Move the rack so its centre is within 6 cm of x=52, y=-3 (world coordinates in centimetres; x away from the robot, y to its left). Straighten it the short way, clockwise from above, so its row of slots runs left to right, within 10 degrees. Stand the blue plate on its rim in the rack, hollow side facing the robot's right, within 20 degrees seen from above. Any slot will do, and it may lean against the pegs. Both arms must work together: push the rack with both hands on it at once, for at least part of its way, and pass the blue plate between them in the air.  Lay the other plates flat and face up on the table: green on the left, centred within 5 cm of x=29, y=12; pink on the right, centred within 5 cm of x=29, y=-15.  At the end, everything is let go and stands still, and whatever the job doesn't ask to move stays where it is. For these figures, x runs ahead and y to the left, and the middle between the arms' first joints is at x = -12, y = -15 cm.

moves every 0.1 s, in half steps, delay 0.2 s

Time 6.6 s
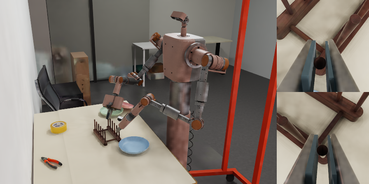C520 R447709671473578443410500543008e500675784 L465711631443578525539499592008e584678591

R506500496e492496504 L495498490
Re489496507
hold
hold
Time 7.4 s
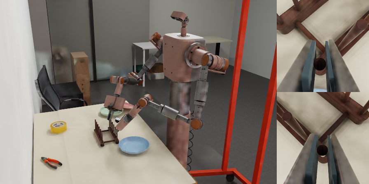C520 R449710668473578444410499543011e500674782 L463711627443579523538500592011e581676589

R462500486 L462500486
R459500485e465474491 L459498485
R461498486e462472493 L461498486
R464500489 L466500490
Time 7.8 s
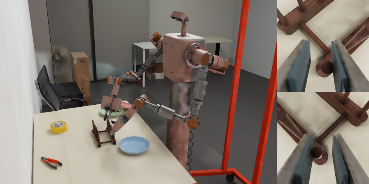C520 R443710666473579444409499542017e497671780 L456711623443579523538501593018e577673588

R469500491 L471500492
R490492503 L496492494
R506484513 L514482497
R514468524 L527468495
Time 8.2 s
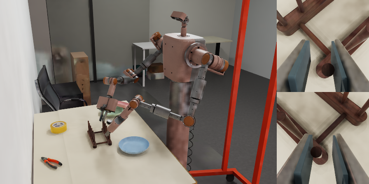C520 R436710664473579444409499542017e492667779 L450711621443579523538501593018e572671588

R518458532e482502536 L536460490
R515460529e481498534 L532460488
R509466527 L527464491
R505480515 L514480497
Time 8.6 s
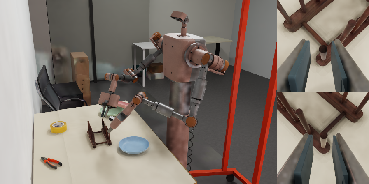C520 R440703668473578444409500542017e490668783 L455704620442578523538501593018e574671586

R501494504 L504494499
hold
hold
R507500526498504495500 L517504494506492496500
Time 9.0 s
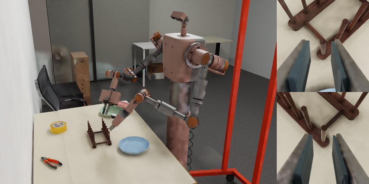C520 R441699671473578444409499542017e489668786 L457700619442578523538501593018e576670584

R514498554495508492500 L533508486512484491500
R523500587492514486500 L548512479515478488500
R529500607489516483500 L556514476520474486500
R531500618488516481500 L563516472523472485500
R532500627488518481500 L569518468523468483500
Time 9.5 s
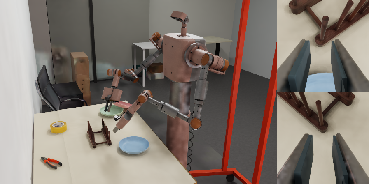C520 R445698683475578442412508548017e493673797 L465702616445580523525490596018e581673584

R534498628490520481500 L572516467523466483500
R534498628490520481500 L574518465525466484500
R534498629488518481500 L577518464526466482500
R534500628488518481500 L576518466526466482500
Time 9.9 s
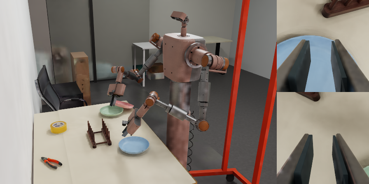C520 R452698709478576438421524557017e503680819 L479706609449582525499471596018e593676585

R535500632488520481500e586500608 L576518466526466482500
R535500632490520481500e591492606 L576520466526464482500
R534502628490520479500 L573518465525466484500e554514528
R532504629489518479500 L574518467525468484500e551514529
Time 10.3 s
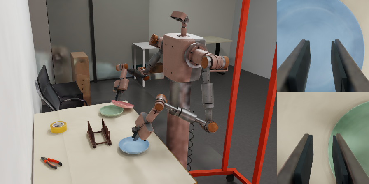C520 R459698735481573434434540563017e518680842 L495709602453584528470455584018e605679587

R525516629489518479500 L567516469523468483500
R518528626490520479500 L561514473521472484500
R510544625489522479500 L551512478517476489500
R505556621489520479500 L541510481514480490500
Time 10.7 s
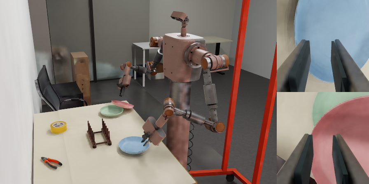C520 R465699760482569430449554567017e537674862 L509713595457584532446447565018e615681591

R503562614489520477500 L523504489508490495500
R499558606490520479500 L506500496
R498548587492516482500 Le494504511
R499538568492512486500 Le493506512
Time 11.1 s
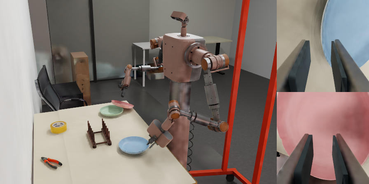C520 R466710784483566427466566567017e553666873 L516714592457584535436445554018e620682593

R498520535496508492500
R500506513
hold
hold
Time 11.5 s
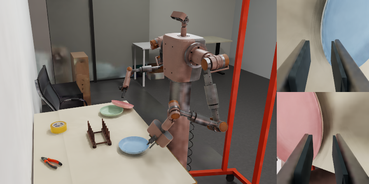C520 R465716796482565426475570567017e557664875 L516714593458583535436445554018e619682594

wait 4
R497512486 L492514505
R493522474496500499500 L482528508
R492528463 L476538514
R491534461497498497500 L473542516
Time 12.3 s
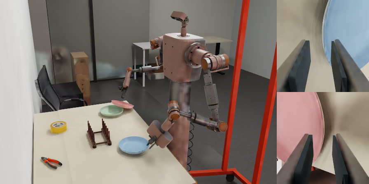C520 R465717794482564425476571567017e557665874 L516716593458584535436445554018e619683595

R493530461 L477538515
R493526468 L482532515
R496520475 L487524512
R496514482 L490520509e491508520
